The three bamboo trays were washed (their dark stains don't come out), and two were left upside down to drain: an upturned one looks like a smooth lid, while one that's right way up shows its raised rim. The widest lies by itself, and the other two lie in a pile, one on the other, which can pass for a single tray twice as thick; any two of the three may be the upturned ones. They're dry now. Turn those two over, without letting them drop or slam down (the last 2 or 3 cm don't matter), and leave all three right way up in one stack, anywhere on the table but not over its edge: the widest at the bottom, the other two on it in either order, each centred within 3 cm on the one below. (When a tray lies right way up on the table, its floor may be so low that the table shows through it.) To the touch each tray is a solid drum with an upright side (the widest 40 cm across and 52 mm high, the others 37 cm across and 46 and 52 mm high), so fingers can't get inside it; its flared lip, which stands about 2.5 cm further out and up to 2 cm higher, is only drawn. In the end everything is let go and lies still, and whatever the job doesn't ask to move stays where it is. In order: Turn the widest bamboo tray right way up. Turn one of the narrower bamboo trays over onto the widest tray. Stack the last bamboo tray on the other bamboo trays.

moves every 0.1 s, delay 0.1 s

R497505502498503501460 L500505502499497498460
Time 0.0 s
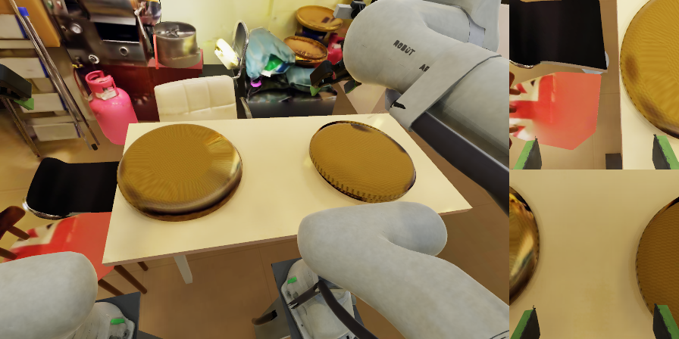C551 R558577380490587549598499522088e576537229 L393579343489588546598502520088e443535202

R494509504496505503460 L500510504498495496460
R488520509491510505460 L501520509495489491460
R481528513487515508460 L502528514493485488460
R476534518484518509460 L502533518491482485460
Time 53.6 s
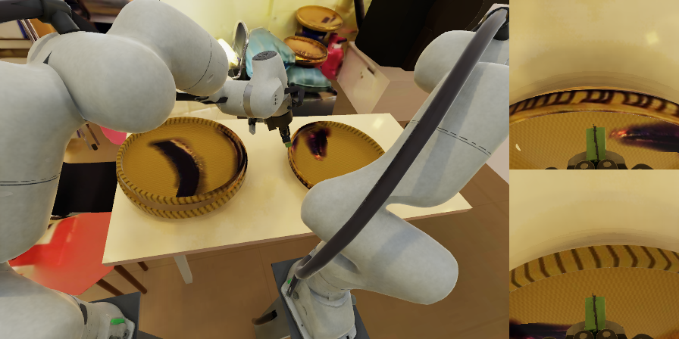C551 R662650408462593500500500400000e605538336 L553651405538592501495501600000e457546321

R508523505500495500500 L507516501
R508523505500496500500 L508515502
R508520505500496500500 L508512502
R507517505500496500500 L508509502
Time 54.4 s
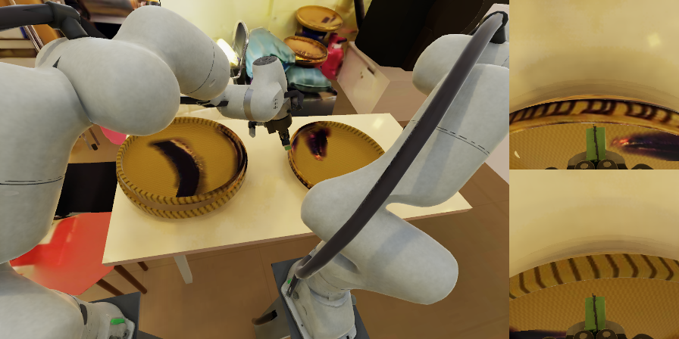C551 R662653408462593499500499400000e606540338 L553654404538593501495501600000e458548322

R507513505500496500500 L505504501
R505511503 L502502501
R503506502
L498499501
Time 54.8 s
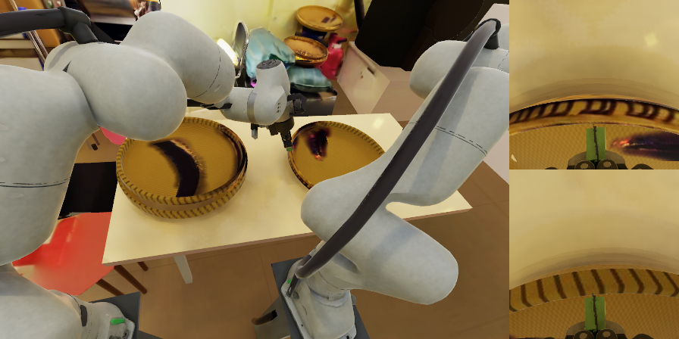C551 R664657409462593498503500400000e607542339 L555656405537593502496500600000e460549322

R498496501
R497494500
R497495499
R497497498
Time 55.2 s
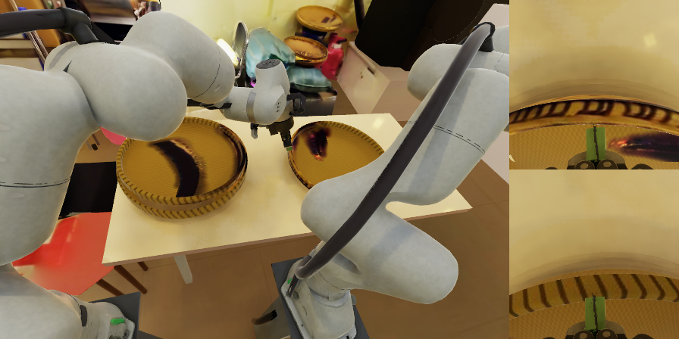C551 R665657410463593497504499400000e607544340 L555656405537593502495499600000e460549322

R497498498
R497498498
R497498499
R497498499
R497498499
R495511497 L502513497
R494522496 L504525496
R494524496 L504527496
R495528498 L506530498
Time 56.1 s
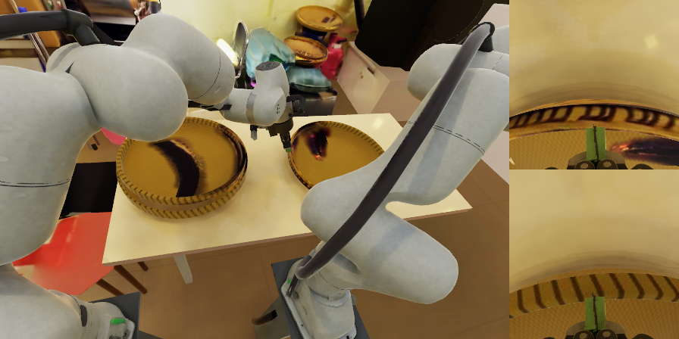C551 R664658409462592497504498400000e607544340 L554658405537593502495500600000e460550322

R497529501 L508527499
R497530504 L509523500
R498529505 L510519502
R499526506 L510516503
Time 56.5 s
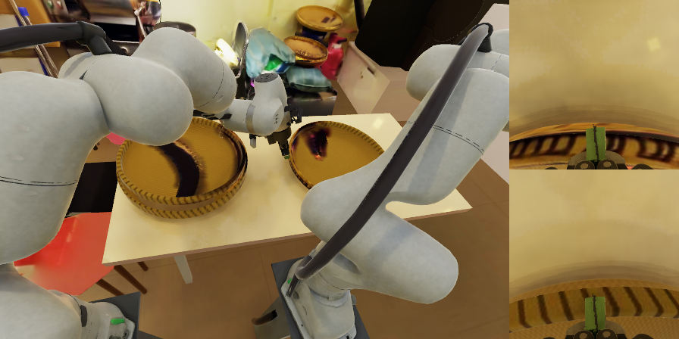C551 R662665407461592497503498400000e607545341 L555667403537593501494502600000e461554324

R500523506 L509514504
R498519506 L510511505
R496516506 L511509505
R494515506 L513508505502502500500
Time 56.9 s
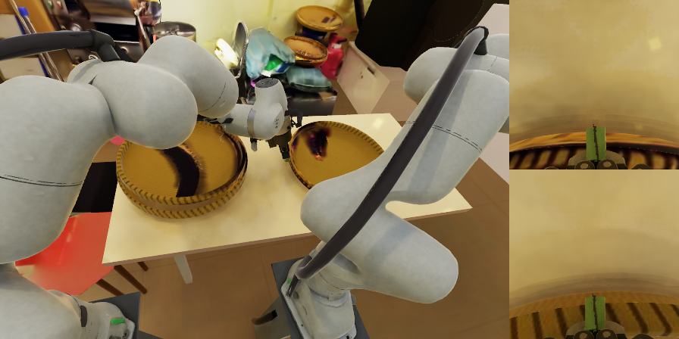C551 R661668407461592497503498400000e607546342 L556670403537593501494502600000e462556325

R493514505 L513507505502502500500
R495512505 L510506504
R498510504 L507505504
R500508504 L504505504
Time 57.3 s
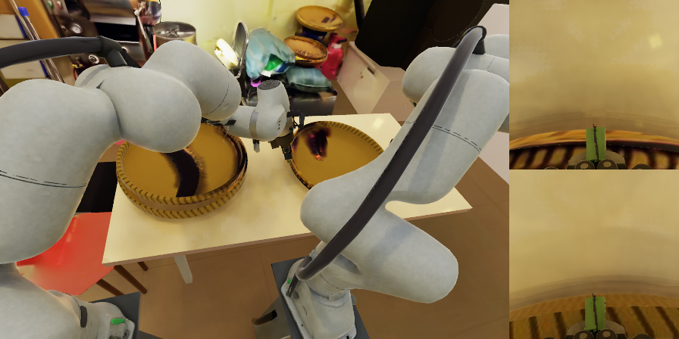C551 R659670407461592496504498400000e607546342 L559671403538592501494502600000e463558325

R501507505 L503504504
R501507505 L503504503
R500506504 L503503503
R500505502 L502503502
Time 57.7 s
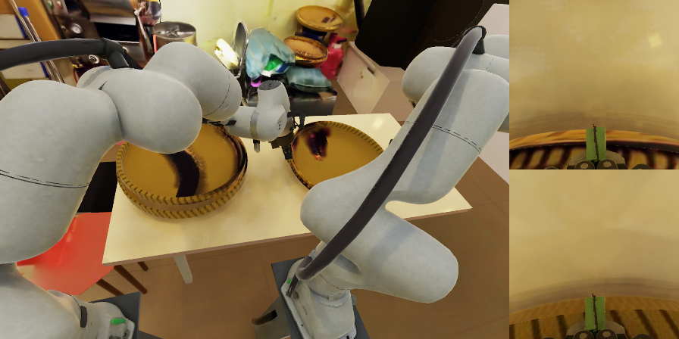C551 R659671408462593497504498400000e607546342 L559671404538592501494501600000e464559325

R501504501 L502503501
R501502501
R502501501
R501501501
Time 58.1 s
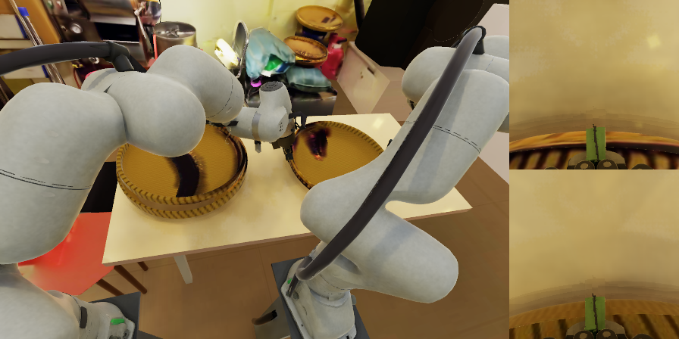C551 R659672408462593498504499400000e607546343 L560672404537593502495500600000e465560325

R501500501
hold
hold
hold
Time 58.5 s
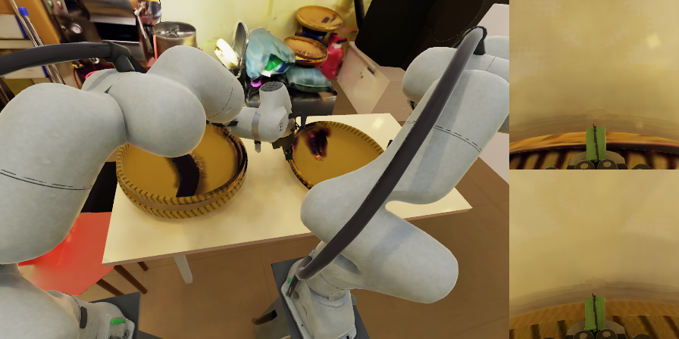C551 R659672408462593498504499400000e607546342 L560672404537593502495500600000e465560325

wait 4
R497500500 L504499500
R491500500 L509499500
R485500499 L516499500
R479500498 L522500501
R473499495 L526500502
R466498493 L531500502
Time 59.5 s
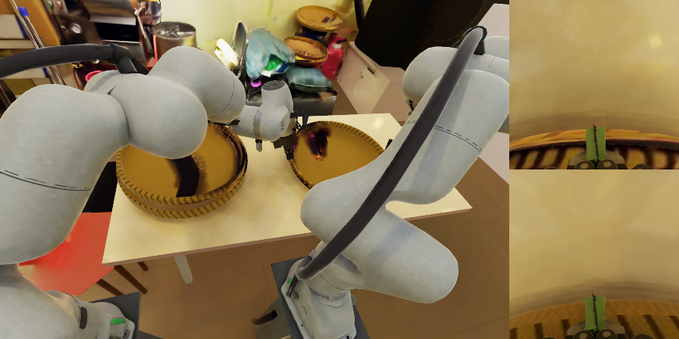C551 R659672410463593499504501400000e607546342 L561671404536593501497500600000e466561325

R465492492 L530495501
R464485490498500503500 L529490500501497498500
R463475489497500504500 L528479499501497497500
R463465489497500505500 L528469498501497497500
